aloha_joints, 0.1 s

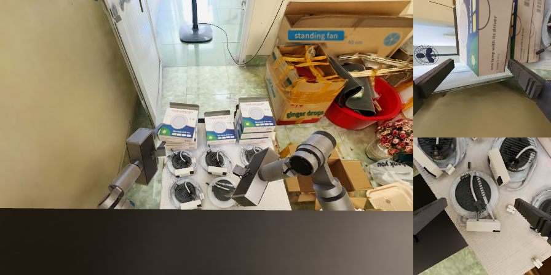R joints 118 -87 -120 -105 29 105 -17, 374 -87 94, 20 33 -92, 86 -51 0, 92. L joints -69 -90 139 -116 55 47 44, 533 168 147, 88 -22 -42, -42 3 -91, 71. Torso joints 466. Base. Head 0 57. Camera 145 -2 740, 54 1 -84, 1 -100 -1
[-1.200, -1.570, 2.433, -2.031, 0.962, 0.819, 0.762, 0.77, 2.064, -1.516, -2.092, -1.832, 0.500, 1.840, -0.303, 1.00, 0.466, 0.000, 0.000, 0.000, 0.000, 0.997]

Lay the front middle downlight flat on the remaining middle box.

[-1.135, -1.551, 2.470, -2.116, 0.999, 0.846, 0.782, 0.76, 2.075, -1.574, -2.137, -1.760, 0.460, 1.794, -0.295, 1.00, 0.466, 0.000, 0.000, 0.000, 0.000, 0.997]
